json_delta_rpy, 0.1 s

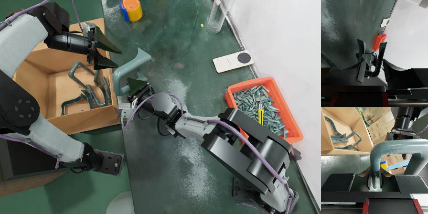R 303 215 110, 36 93 2, 46 -20 87, 22. L 363 255 182, 25 -79 -56, 45 -41 79, 54. Camera 86 14 610, 27 13 -95, 17 -98 -8

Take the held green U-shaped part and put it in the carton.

{"right": {"grip": 0.00}, "left": {"position": {"x": 0.6, "y": -2.9, "z": 0.1}, "rotation": {"roll": -0.2, "pitch": 0.1, "yaw": -0.5}, "grip": 0.63}}
